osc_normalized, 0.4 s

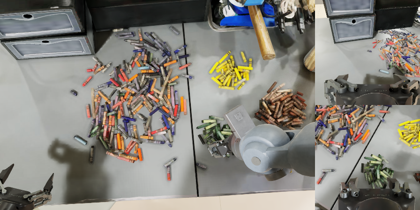R 348 -165 91, 28 13 -95, 46 -89 1, 68. L 299 317 133, 77 -25 -58, -30 -96 2, 103. Camera 125 20 1190, 29 -2 -96, -7 -100 0

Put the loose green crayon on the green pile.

[-0.139, 0.049, 0.098, 0.006, -0.008, 0.006, -0.40, 0.000, 0.000, 0.000, 0.000, 0.000, 0.000, -1.00]
